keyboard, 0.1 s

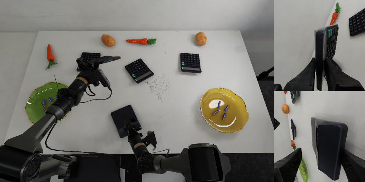R -35 801 158, -35 57 74, 25 82 -51, 74. L -191 636 421, 22 37 90, 40 81 -43, 15. Camera 857, 0 91 41, 100 0 0

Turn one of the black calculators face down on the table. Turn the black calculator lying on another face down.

R> s1 L> d11 f17 s8 i1 e5 j5 x15
